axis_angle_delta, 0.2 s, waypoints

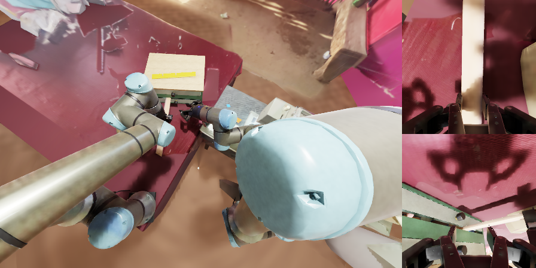R 518 75 99, 50 67 -55, -77 64 7, 53. L 441 198 64, -5 2 -100, 8 100 2, 34. Camera 180 -2 680, 30 -3 -95, -3 -100 2

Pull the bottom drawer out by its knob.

right position: 2.4 2.2 -1.1; rotation: -0.29 0.67 -0.69 19.9; gripper: 4.5
left position: 0.1 2.9 0.0; rotation: 0.99 0.01 -0.12 0.1; gripper: 0.0
